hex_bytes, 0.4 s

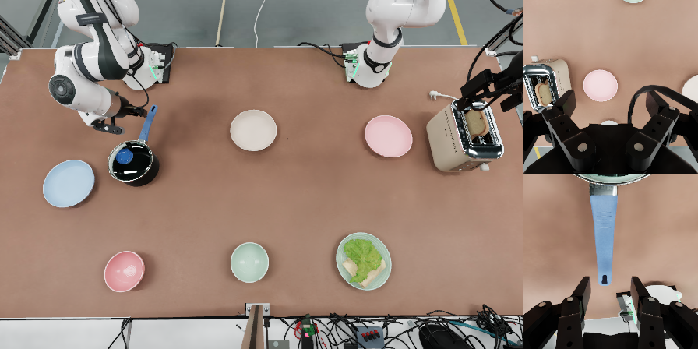R -471 875 549, 8 92 38, -98 -1 21, 50. L 466 485 317, 2 100 1, -100 2 2, 87. Camera 1035, 0 95 32, 100 0 0

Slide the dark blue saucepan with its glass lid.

7E47EF8768067DE8076EC800800800800800800009
